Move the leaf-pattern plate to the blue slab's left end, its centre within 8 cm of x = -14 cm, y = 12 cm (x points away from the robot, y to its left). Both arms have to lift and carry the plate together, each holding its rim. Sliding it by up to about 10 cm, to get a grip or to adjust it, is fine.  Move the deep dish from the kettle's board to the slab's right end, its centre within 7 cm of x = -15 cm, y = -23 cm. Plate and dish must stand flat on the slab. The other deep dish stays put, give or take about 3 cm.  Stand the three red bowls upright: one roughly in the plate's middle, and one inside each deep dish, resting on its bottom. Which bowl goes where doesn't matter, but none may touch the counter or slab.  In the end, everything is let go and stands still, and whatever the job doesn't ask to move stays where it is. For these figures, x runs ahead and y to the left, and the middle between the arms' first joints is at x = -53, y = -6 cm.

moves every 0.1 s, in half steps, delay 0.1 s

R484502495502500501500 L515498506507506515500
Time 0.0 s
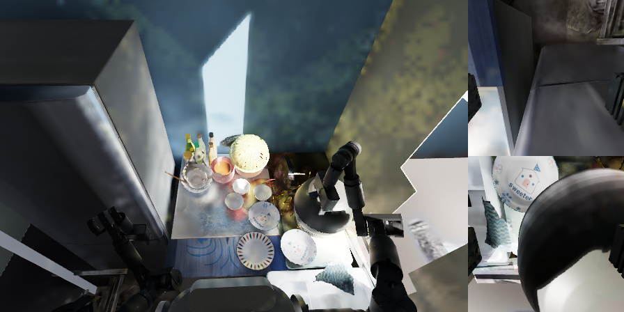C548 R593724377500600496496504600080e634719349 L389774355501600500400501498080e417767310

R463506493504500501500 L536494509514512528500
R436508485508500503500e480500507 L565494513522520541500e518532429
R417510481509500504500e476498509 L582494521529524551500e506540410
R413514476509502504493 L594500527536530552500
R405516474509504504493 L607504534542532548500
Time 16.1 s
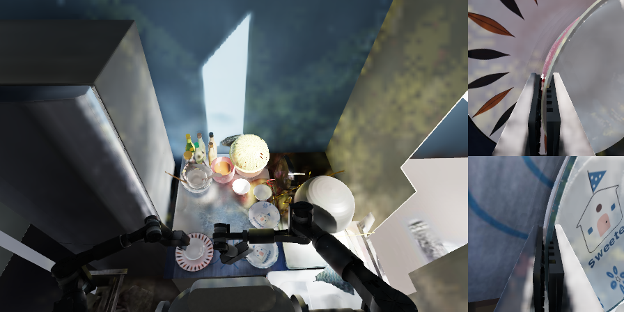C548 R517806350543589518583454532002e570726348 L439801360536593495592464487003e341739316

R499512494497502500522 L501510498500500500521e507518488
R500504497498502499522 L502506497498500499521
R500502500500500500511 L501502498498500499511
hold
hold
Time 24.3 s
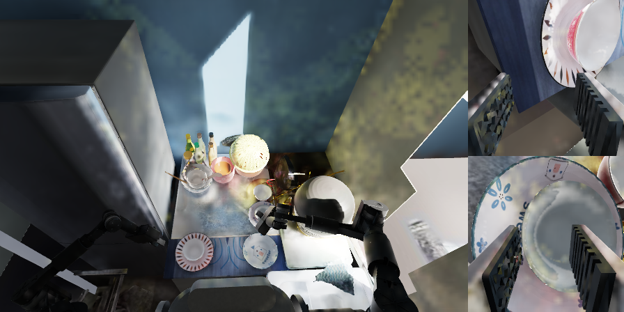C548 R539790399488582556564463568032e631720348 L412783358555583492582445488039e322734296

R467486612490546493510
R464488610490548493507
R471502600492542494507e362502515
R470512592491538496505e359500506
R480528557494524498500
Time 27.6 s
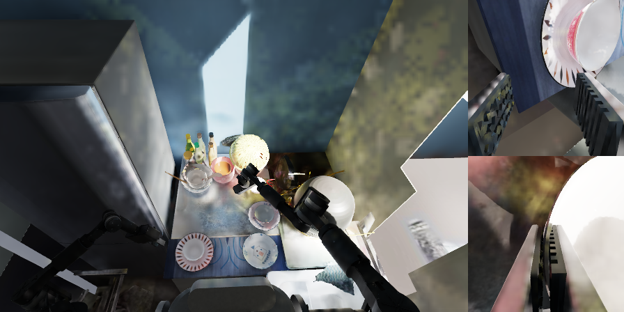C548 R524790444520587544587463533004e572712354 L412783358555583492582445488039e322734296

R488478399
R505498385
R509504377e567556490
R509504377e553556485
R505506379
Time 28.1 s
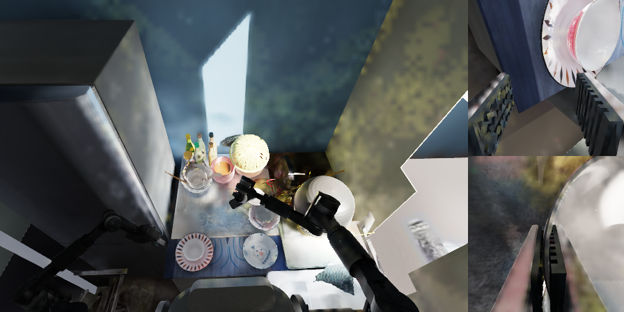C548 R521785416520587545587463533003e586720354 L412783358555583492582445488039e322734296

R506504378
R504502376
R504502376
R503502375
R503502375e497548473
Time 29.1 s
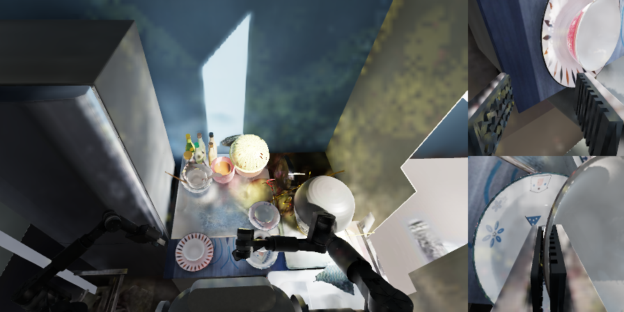C548 R524788357521587545586462533004e591740344 L412783358555583492582445488039e322734296

R500508493
hold
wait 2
R498522499
R496544499
R498550499
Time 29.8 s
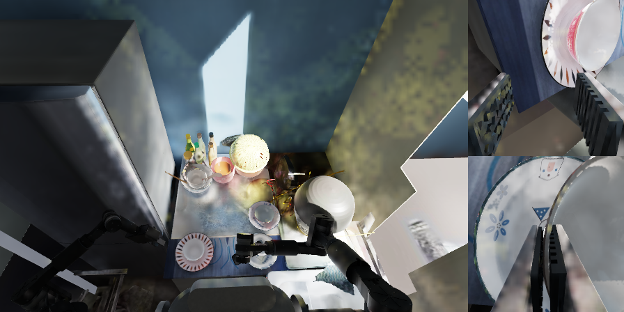C548 R524793355520587546586462533004e591743342 L412783358555583492582445488039e322734296

R501548496
R502534497
R501524498
R500512500500500500521
R501506498500500500521
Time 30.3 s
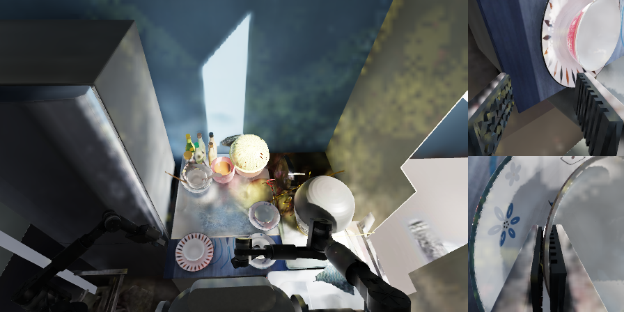C548 R523802354520587545586462534008e591746339 L412783358555583492582445488039e322734296

R501502498500500500511
hold
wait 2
R496484495
R494466488
R490444480500500500506
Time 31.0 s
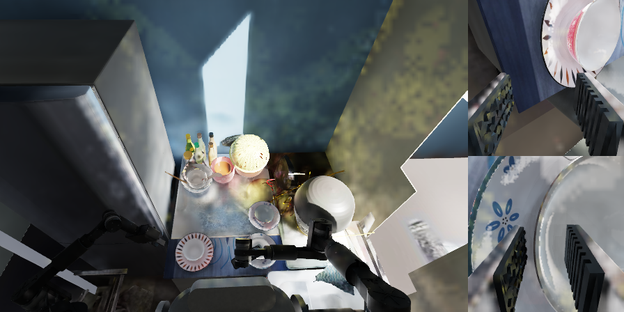C548 R523802353521587545586462534024e591746339 L412783358555583492582445488039e322734296

R485430477500498500506
R482422477500498503508
R484420478500500503507
R487436483500500500506
R488450489
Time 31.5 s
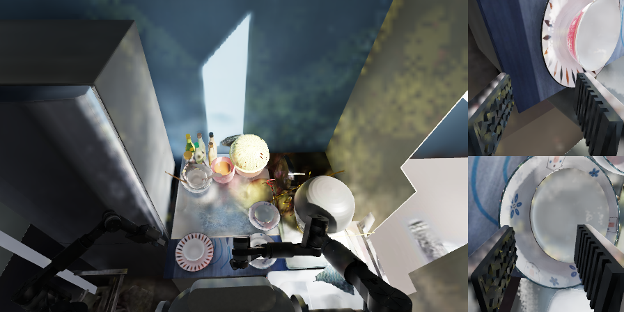C548 R521784347521587544586462534037e585742342 L412783358555583492582445488039e322734296

R492472494
R496490499e498488506
Re502492507
hold
hold
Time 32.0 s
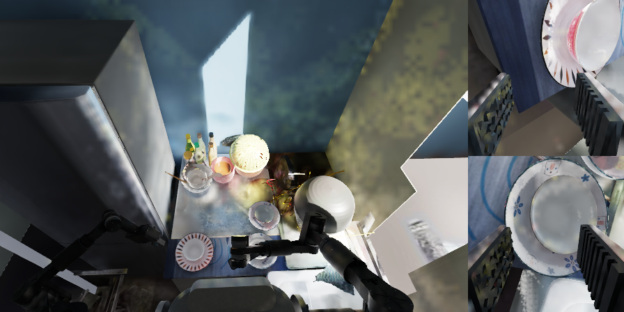C548 R520779346521587544586462534039e581739343 L412783358555583492582445488039e322734296

hold
hold
hold
hold
hold
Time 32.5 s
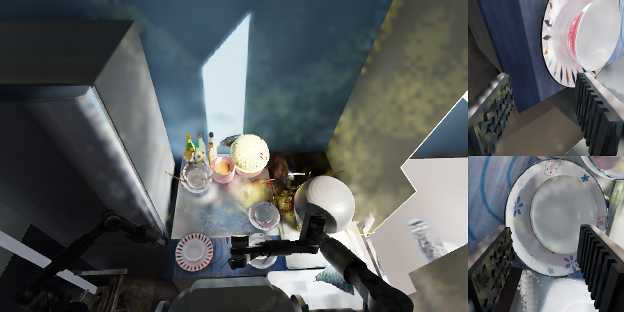C548 R520779346521587544586462534039e581739343 L412783358555583492582445488039e322734296

hold
hold
hold
hold
hold
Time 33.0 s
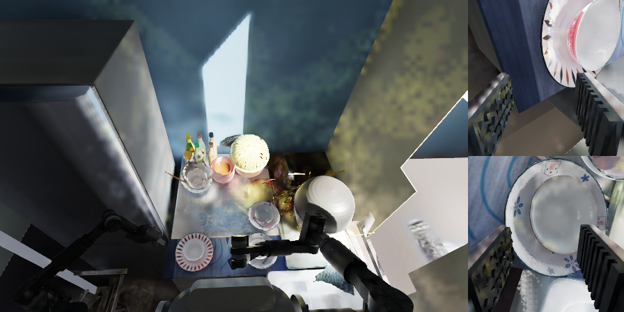C548 R520779346521587544586462534039e581739343 L412783358555583492582445488039e322734296

hold
hold
hold
hold
hold
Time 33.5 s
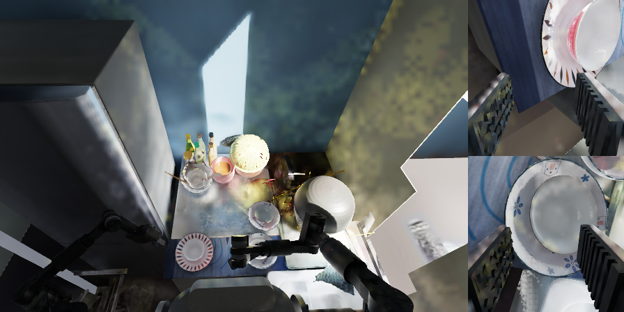C548 R520779346521587544586462534039e581739343 L412783358555583492582445488039e322734296

done
